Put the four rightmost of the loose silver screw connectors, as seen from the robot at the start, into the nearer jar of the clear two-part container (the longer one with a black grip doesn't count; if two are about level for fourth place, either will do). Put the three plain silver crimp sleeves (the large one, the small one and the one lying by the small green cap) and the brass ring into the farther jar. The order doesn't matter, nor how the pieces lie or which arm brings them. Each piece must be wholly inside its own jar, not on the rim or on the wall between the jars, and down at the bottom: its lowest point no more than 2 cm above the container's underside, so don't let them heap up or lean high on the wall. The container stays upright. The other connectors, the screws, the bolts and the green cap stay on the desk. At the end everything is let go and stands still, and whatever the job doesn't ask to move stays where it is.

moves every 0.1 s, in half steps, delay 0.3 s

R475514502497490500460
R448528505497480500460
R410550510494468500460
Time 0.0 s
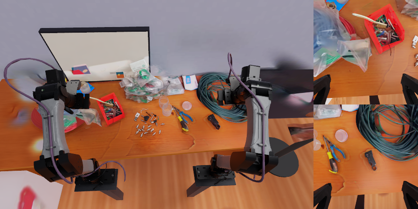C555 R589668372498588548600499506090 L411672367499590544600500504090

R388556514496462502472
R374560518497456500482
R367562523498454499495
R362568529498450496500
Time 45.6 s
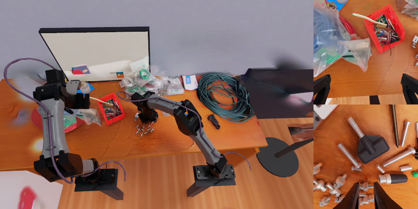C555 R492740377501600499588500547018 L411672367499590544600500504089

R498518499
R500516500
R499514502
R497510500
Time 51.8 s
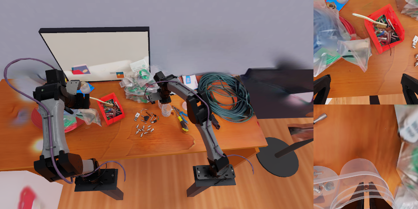C555 R514736413491599514474484595006 L411672367499590544600500504089

R502490501
R500494500
hold
hold
hold
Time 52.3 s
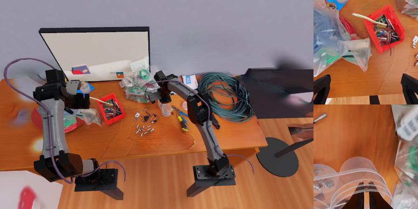C555 R514734413491598515474483595006 L411672367499590544600500504089

hold
hold
R497498503502500501514
R497498503502500501506
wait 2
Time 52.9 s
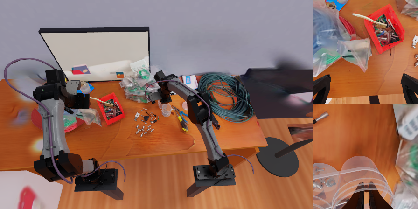C555 R515734413491599514474484595007 L411672367499590544600500504089

hold
hold
hold
R498474499
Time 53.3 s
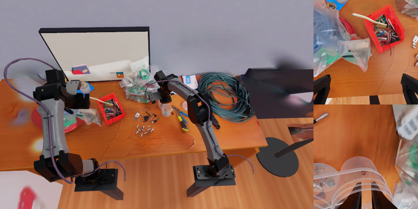C555 R515734413491599514474484595012 L411672367499590544600500504089

R501448496
R500406484499504502500
R498376469496508502500
R472396426489512498500
R449434388480518496500
R424486353471520491500
R410518344468524488500
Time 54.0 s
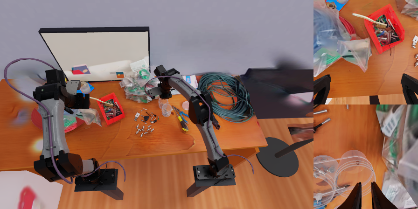C555 R513717414489598518477479595012 L411672367499590544600500504089

R426550368471530488500
R445578395475536486500
R471606430478536486500
R485624456480534486500
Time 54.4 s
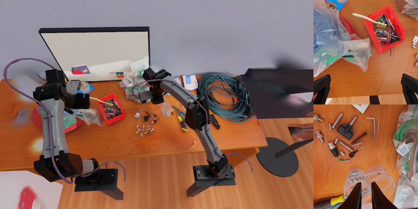C555 R498714392492599509481490598012 L411672367499590544600500504089

R493624478485528487500
R495618485488522490500
R498596487489516491500
R497576485491510492500
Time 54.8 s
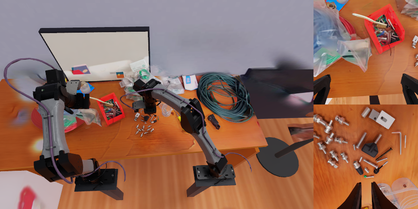C555 R494725384497600502495497600012 L411672367499590544600500504089

R498558487492506493500
R502550483492504493500
R504548480491502492500
R505548478489502491500
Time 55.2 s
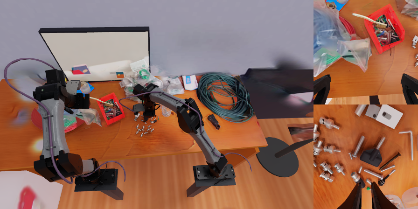C555 R493732384498600502501498600012 L411672367499590544600500504089

R504544480489500491500
R504542480491500492500
R506538481491500492500
R505524485494500495500
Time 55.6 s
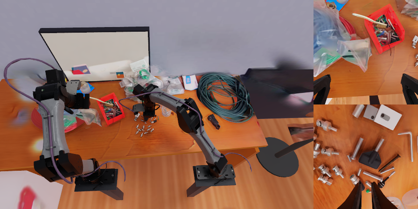C555 R493733384498600502502498600012 L411672367499590544600500504089

R501510493
hold
hold
hold
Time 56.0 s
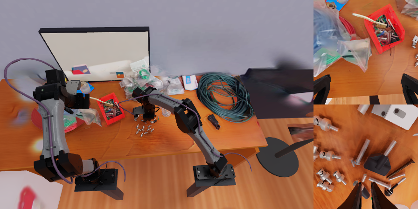C555 R493738382501600499502501600012 L411672367499590544600500504089

R500510497500496500500
R501518496500492500500
R500522497500490500500
R497518500502488501500
R495510503503488503500
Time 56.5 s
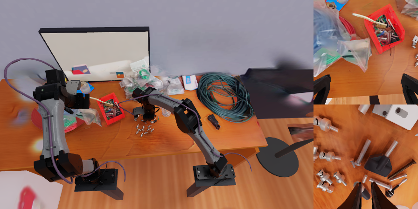C555 R494739382501600498502502600012 L411672367499590544600500504089

R496514502502490501500
R497514503502492501500
R496510505
R497512503
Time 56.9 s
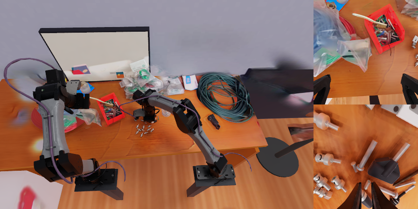C555 R494742381501600498499502600012 L411672367499590544600500504089

R499514502
R500514500
R500514500
R500514500
R500514500
R500514500
R500512500
R500512500
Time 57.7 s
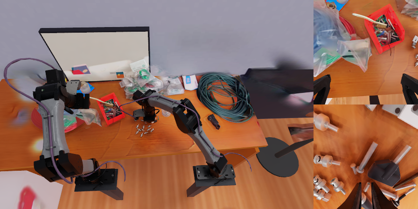C555 R493742381501600498498502600012 L411672367499590544600500504089

R500512500
R499512502
R495512503
R495512503
